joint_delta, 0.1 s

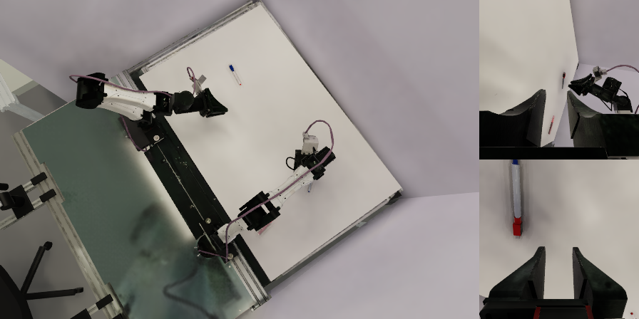R joints 5 125 107 -60 -15 -47, 451 -251 83, 19 28 -94, -81 59 1, 36. L joints -32 62 23 17 -15 -87, 302 127 154, 89 -25 -38, 32 -26 91, 35. Camera 129 -266 1318, 10 15 -98, 84 -55 0

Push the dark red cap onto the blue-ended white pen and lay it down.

R549472519463501501501 L500500500500500500501
